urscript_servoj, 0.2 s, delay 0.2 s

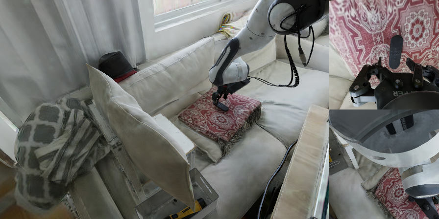R joints -17 69 -10 -91 20 160 -25, 551 -291 178, 0 -3 -100, 25 97 -3, 75. Camera 253 535 925, 49 -52 -69, -77 -64 -6
servoj([-0.2981, 1.2062, -0.1721, -1.5878, 0.3447, 2.7958, -0.4368])
rq_move(40)

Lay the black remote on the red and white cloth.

servoj([-0.2624, 0.9869, -0.2008, -1.7830, 0.3233, 2.7499, -0.4290])
rq_move(0)
